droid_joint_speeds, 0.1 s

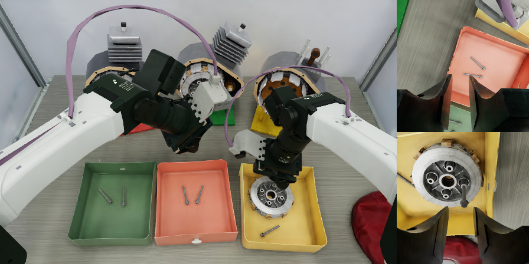R joints 18 107 86 -64 -8 -61, 336 -200 91, 3 15 -99, 98 -18 0, 32. L joints -34 107 100 -47 20 27, 367 14 189, 27 -59 -76, -91 -40 0, 23. Camera 4 0 709, 60 1 -80, 2 -100 0

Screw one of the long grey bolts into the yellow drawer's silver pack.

[0.01, 0.04, -0.08, 0.12, 0.00, 0.01, 0.65, 0.00, 0.00, 0.00, 0.00, 0.00, 0.00, 0.75]
